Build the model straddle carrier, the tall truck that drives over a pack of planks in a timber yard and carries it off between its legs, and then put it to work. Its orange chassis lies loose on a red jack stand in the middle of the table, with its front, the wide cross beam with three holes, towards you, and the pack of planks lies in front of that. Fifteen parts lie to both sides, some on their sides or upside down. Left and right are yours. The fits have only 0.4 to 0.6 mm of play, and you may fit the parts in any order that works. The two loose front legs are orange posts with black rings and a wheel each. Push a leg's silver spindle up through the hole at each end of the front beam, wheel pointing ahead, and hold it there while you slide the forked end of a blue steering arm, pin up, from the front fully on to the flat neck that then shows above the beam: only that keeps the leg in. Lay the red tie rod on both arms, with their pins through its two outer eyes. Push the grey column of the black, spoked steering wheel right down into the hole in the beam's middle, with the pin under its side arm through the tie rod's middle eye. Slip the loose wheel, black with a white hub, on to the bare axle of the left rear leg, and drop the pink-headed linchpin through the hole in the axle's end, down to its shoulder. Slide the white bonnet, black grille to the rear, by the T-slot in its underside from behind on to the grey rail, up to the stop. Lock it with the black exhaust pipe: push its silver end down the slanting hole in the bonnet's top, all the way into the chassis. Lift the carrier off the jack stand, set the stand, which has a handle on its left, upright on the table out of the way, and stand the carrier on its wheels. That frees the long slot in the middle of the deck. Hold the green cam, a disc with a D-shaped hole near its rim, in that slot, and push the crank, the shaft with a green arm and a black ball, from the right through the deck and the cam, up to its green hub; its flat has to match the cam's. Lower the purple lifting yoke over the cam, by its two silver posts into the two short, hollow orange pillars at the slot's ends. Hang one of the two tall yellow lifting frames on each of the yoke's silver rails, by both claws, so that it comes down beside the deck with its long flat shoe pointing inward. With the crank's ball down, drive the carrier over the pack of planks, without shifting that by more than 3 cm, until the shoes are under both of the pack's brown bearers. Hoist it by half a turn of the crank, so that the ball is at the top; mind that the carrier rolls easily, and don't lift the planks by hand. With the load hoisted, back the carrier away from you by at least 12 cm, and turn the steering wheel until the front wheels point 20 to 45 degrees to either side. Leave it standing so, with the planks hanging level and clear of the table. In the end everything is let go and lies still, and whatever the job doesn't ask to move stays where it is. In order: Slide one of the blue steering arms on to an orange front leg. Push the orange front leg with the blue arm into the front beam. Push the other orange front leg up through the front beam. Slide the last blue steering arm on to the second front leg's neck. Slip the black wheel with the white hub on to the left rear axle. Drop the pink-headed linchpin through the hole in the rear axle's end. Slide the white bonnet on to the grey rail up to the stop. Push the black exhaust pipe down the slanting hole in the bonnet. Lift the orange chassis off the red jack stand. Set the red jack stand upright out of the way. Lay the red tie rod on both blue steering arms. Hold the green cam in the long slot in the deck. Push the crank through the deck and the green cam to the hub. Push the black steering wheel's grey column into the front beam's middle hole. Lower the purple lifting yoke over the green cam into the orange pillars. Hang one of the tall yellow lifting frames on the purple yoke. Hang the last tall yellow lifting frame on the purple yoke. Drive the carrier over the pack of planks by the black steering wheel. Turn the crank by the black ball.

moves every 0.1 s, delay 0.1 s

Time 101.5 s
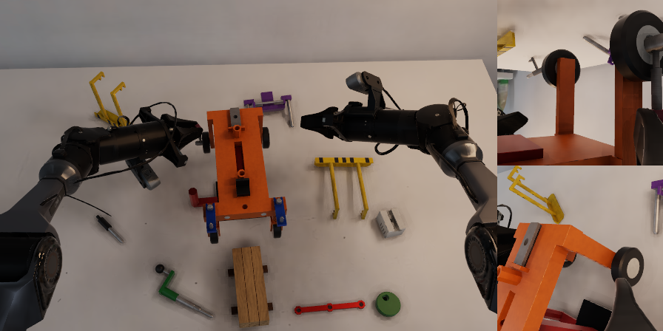C557 R527668381422546542562568539031 L475675383574543551443501582012

L499504500
L500505500
L500507500
L500508500
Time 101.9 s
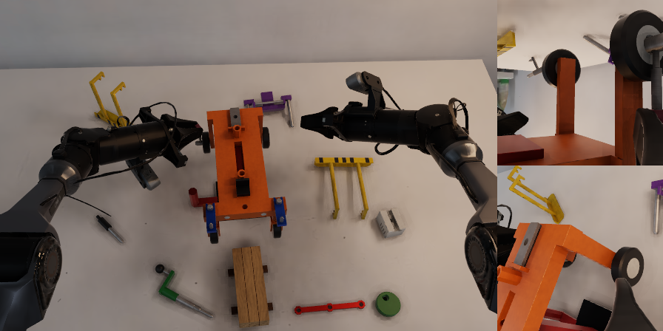C557 R527668381422546542562568539031 L475675383574543551443501582012

L499508500
L499506500
L499505500
L500504500
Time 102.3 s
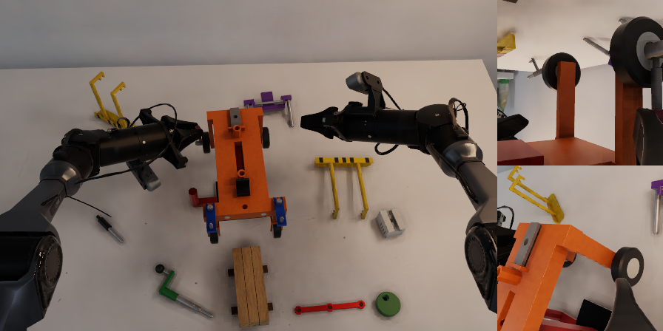C557 R527668381422546542562568539031 L475676383575543551443501582012

L500504500
L500504500
L499504500
L499503500
L499503500
L500502500
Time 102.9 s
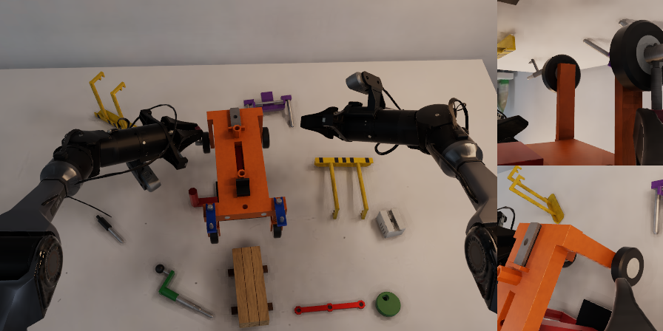C557 R527668381422546542562568539031 L475677383575543551443501582012

hold
hold
hold
R506503495500500496500 L500500501500500500514
R512506489500501492500 L500499500500500500512
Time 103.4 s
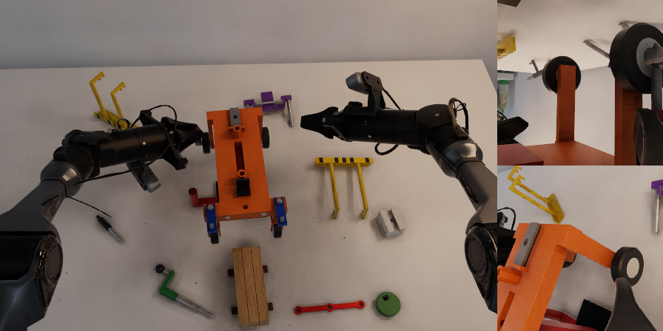C557 R527669381422546542562568539031 L475677383574543551443501582015

R521510480499502485505 L494495496500500500506
R529510475500503480505 L487491492
R533510473499504478508 L483486487504501503500
R536512472498505477506 L481480485508502506500
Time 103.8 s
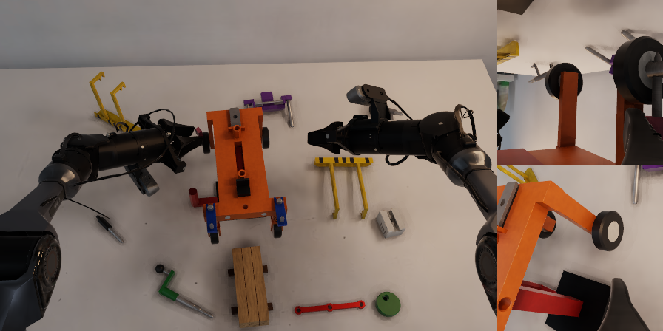C557 R532673374430559541571559538036 L473679381574544550443503582024

R528508481498505484500 L486481489509502506500
R528509482498505484506 L486480486512503508500
R531510480498506483505 L483480481514504510500
R528509482499505485500 L484481483513504510500
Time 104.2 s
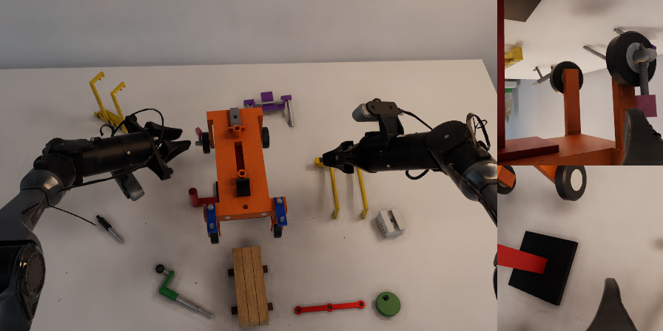C557 R540677365443572539582545535044 L468675376572545552445493583024

R529510481499505485506 L483479483514503510500
R531511480499505484506 L483479481515504511500
R530510482500506485500 L484481481514504511500
R532511481500506484500 L485481481514504511500
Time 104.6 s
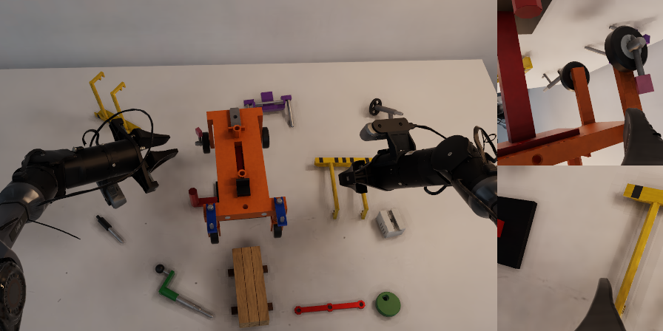C557 R549681357458582539590531531050 L463671370570546555450477583024

R533512480501506484500 L486481480514504511500
R532511480501505485500 L487482479514504511500
R533512480501505484500 L488482479514504511500
R534512479502505484500 L488482478515504511500
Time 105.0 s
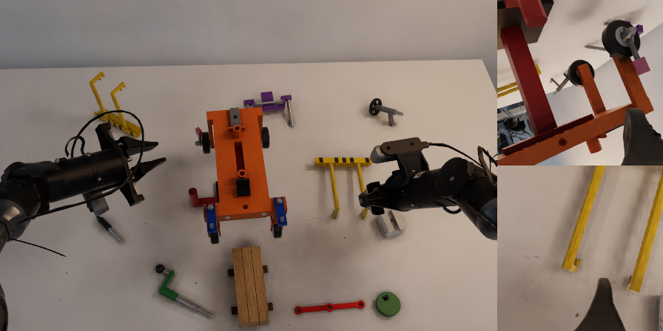C557 R558686349474589539595516527050 L459667363568546558457461581024

R533512480502505484500 L489483479514504511500
R523506489503503489500 L490481476516505513500
R512500498503502494500 L491479472518506514500
R505495503504502498500 L492478469520507515500
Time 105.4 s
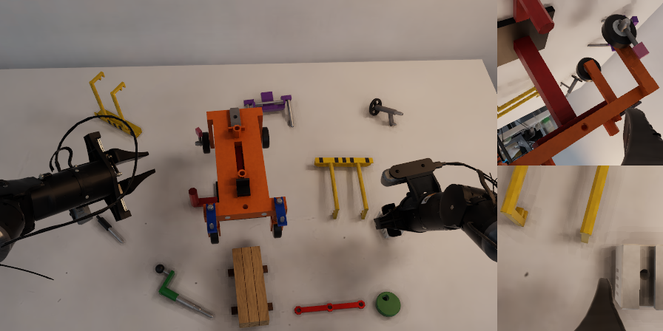C557 R567691342489592538597502523050 L456663355565546561467446577024

R502494504503501500500 L493479469520507516500
R501495504503501500500 L496479470520507515500
R501495504 L498479471521507515500
R501496503 L499480472521507515500
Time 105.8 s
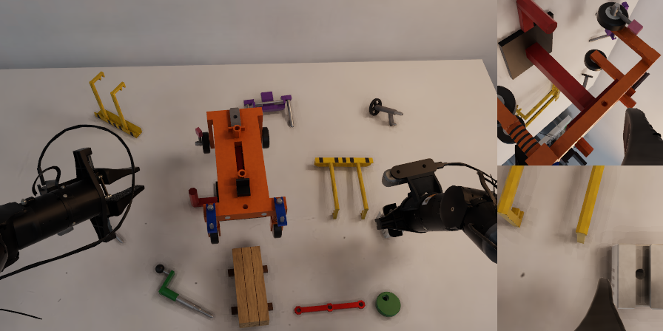C557 R568690343490591540597501523050 L454658345562544565483427567024

R500497502 L500479473521507515500
L502479474520507514500
L503479475520507514500
L503480476520507514500
